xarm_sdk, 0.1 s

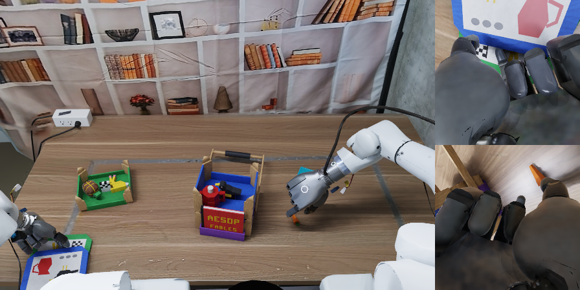R 480 -212 58, 34 2 -94, 7 -100 0, 32, tips -61 -143 232, -59 -184 231, -28 -136 138, -7 -141 132, 7 -152 120. L 405 482 37, -32 -59 -74, 35 65 -67, 31, tips -65 147 221, -65 187 220, -32 148 126, -15 158 120, 5 162 111. Camera -182 47 963, 73 -2 -68, -4 -100 -1
right.set_servo_cartesian([480.2, -212.2, 58.0, 180.0, -19.8, 4.3])
right.set_gripper_position(287)
right.move_thumb(-61.1, -142.7, 231.6)
right.move_index(-59.1, -184.4, 230.9)
right.move_middle(-28.1, -136.2, 137.7)
right.move_ring(-6.8, -140.8, 132.5)
right.move_little(6.8, -152.2, 120.4)
left.set_servo_cartesian([404.5, 481.8, 36.7, -137.6, -0.3, 151.6])
left.set_gripper_position(278)
left.move_thumb(-64.9, 146.7, 220.8)
left.move_index(-64.6, 186.8, 220.4)
left.move_middle(-31.6, 148.0, 125.6)
left.move_ring(-15.4, 157.6, 120.3)
left.move_little(4.6, 161.9, 111.2)

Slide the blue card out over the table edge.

right.set_servo_cartesian([480.0, -212.2, 57.8, 179.9, -19.8, 4.3])
right.set_gripper_position(301)
right.move_thumb(-61.2, -142.9, 231.6)
right.move_index(-58.8, -183.8, 230.7)
right.move_middle(-28.2, -136.2, 137.6)
left.set_servo_cartesian([404.4, 481.4, 54.2, -135.9, -1.6, 155.4])
left.set_gripper_position(303)
left.move_thumb(-64.4, 147.6, 220.5)
left.move_index(-64.4, 186.4, 220.3)
left.move_middle(-31.6, 148.0, 125.5)
left.move_ring(-15.5, 157.7, 120.2)
